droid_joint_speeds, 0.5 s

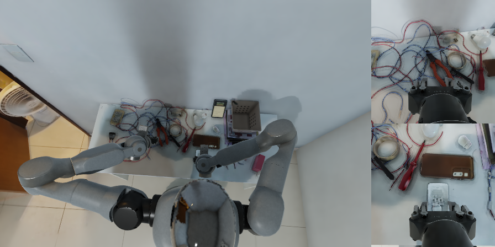R joints 16 69 -93 125 144 24 71, 291 -38 32, 29 0 -96, 1 -100 0, 53. L joints 128 11 -63 -134 -120 22 -48, 380 248 128, 46 -9 -88, -17 -99 1, 47. Camera 26 38 1255, 37 2 -93, 7 -100 0

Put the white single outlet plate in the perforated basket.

[0.02, 0.02, -0.03, -0.02, 0.03, -0.01, -0.03, 0.85, 0.00, 0.00, 0.00, 0.00, 0.00, 0.00, 0.00, 0.53]
